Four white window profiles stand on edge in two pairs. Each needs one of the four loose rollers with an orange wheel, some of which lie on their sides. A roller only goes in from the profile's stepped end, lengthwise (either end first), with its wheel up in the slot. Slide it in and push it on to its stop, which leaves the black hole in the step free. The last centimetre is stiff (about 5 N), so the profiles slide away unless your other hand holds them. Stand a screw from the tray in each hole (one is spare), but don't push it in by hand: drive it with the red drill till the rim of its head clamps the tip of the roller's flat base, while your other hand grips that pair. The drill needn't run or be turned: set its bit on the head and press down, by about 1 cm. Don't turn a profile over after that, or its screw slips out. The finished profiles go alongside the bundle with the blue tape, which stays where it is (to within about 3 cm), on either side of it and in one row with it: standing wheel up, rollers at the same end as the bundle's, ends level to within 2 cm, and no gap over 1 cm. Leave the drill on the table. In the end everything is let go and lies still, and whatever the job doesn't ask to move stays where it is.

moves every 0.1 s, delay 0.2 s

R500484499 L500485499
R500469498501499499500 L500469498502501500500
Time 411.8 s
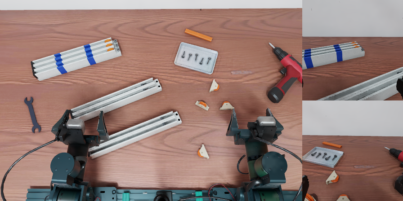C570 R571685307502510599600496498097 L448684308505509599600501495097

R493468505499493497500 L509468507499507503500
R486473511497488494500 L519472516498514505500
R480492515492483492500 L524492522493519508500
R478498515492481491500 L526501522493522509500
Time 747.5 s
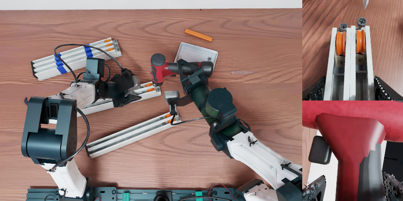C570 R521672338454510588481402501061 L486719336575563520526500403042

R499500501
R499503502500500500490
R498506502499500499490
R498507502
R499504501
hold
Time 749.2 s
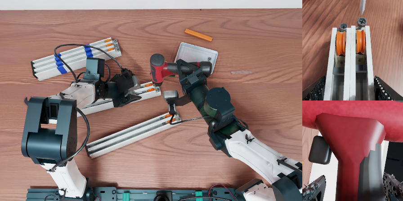C570 R520674339454510588480402501061 L486719336575563520526500403042

R499508501498500499490
R499508501
R499510501497500498490
R499511501497500498490
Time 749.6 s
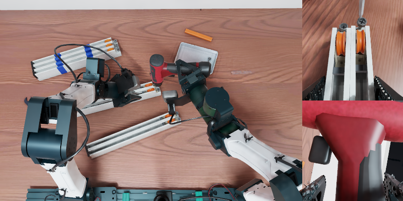C570 R520675339454511588480402502061 L486719336575563520526500403042

R500515501496500497490
R500520501495500496490
R501526500494500495490
R502532499493500494490
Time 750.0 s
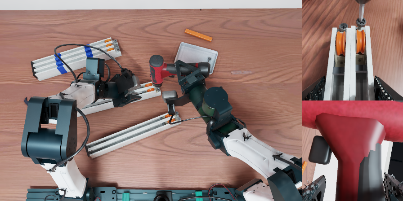C570 R520677340455513588479402503061 L486719336575563520526500403042

R503538498491500492490
R504543497490500491490
R504540496491500492490
R504536495491500492490
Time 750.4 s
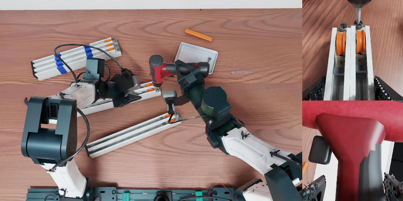C570 R520679340455513588479402504061 L486719336575563520526500403042

R504534495492499492490
R504533495492500492490
R504519495495500495490
R503505494498499497490
R504492493502499500490
R505479492506499503490
R505466492505499503490
R506454492505499503490
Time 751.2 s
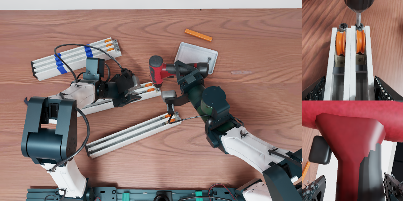C570 R519679341455514588478402504061 L486719336575563520526500403042

R507445498504499502490
R506437506506499503490
R505446506508499504490
R505459502508499504490
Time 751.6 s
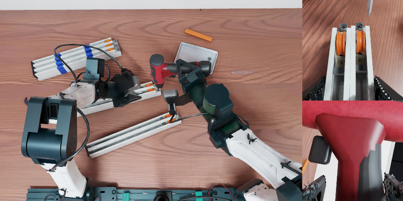C570 R520673339455517588477403507061 L486719336575563520526500403042

R504475498505499503490
R503484497503498502490
R503484497503499502490
R503484497503499502490
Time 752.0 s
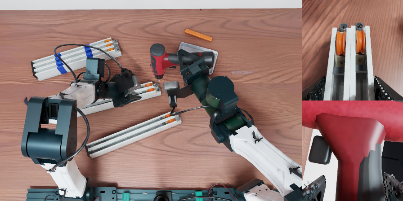C570 R521665341455512589479402503061 L486719336575563520526500403042

R503484497503499502490
R503484497503499502490
R503484497503499502490
R503485497503499502490
R502486498503499501490
R501491499
R500495500
R500496501
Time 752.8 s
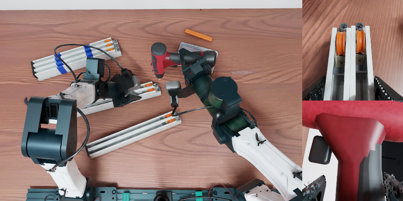C570 R521662341454510588480402501061 L486719336575563520526500403042

R500496501
R501496501
R501496501
R501496501
R500496501
R500496500
R500496500
R500496500
R500496500
R504490496501499500490 L501486503502500500490
R507484491502497501490 L501471507505500500490
R509479488503497501490 L502461511507500499490
R515483480504491501490 L493451519509500500490
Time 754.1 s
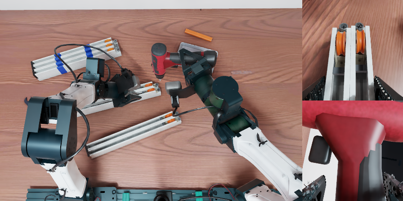C570 R522662340454511588480402502061 L486719336575564519525499403042

R521493473503485499490 L485444527510499500490
R516505476501486498490 L484451526511499500490
R511522475497484497490 L476463530512499500490
R506539476492481495490 L470473529509499500490
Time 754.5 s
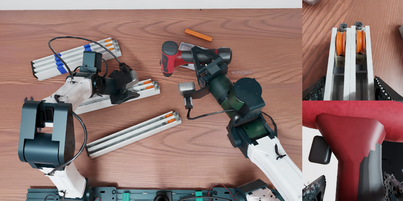C570 R530651336449502586483402493061 L484712337574565518526496404042

R508547475490479495490 L464479533507499500490
R504542480491484496490 L473487528507500500490
R501536481492486497490 L474494526506501500490
R501535480493486497490 L473496525504501499490
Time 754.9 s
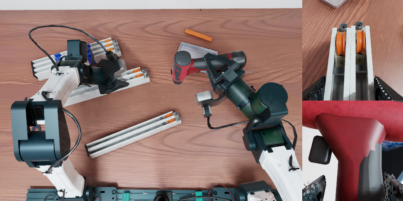C570 R536652330439502579482402489061 L474706345573564523530500405042

R506538481492487498490 L465496531504500499490
R504539486490491498490 L473494525506500500490
R500542490490493499490 L473495523506501500490
R498543491490494499490 L473497522505501499490
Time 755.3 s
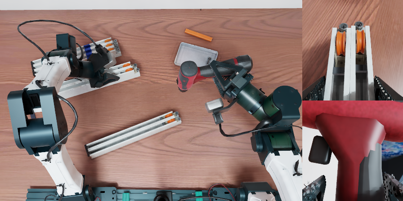C570 R539652326431502572482403485061 L465708351573565522531498405042

R499543494490496499490 L475498523505501499490
R500540497490497499490 L478505518505500500490
R499535498491498500490 L485508512504501500490
R499534499490499500490 L490509509503501500490
